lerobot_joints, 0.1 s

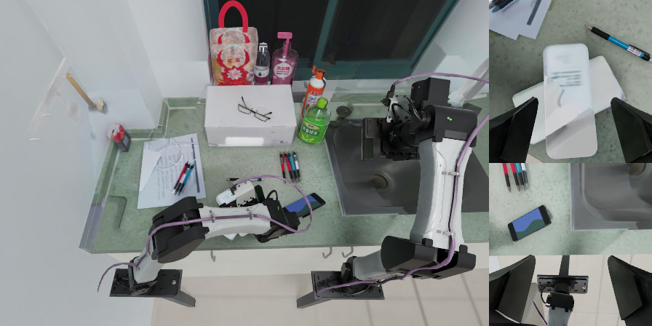R joints -11 86 111 -87 -6 -9, 280 -349 317, 47 3 -88, 1 -100 -3, 87. L joints -72 121 89 -79 -57 -115, 224 25 92, 74 44 -50, 51 -86 1, 87. Camera -115 4 920, 52 1 -85, 1 -100 0
{"right_j1.pos": -10.6, "right_j2.pos": 86.3, "right_j3.pos": 110.6, "right_j4.pos": -86.7, "right_j5.pos": -6.3, "right_j6.pos": -9.0, "right_grip.pos": 100, "left_j1.pos": -72.1, "left_j2.pos": 120.6, "left_j3.pos": 88.6, "left_j4.pos": -78.5, "left_j5.pos": -57.3, "left_j6.pos": -114.8, "left_grip.pos": 100}

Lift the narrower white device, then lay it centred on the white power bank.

{"right_j1.pos": -10.6, "right_j2.pos": 86.3, "right_j3.pos": 110.6, "right_j4.pos": -86.7, "right_j5.pos": -6.3, "right_j6.pos": -9.0, "right_grip.pos": 100, "left_j1.pos": -72.1, "left_j2.pos": 120.7, "left_j3.pos": 88.8, "left_j4.pos": -79.8, "left_j5.pos": -57.2, "left_j6.pos": -114.8, "left_grip.pos": 100}
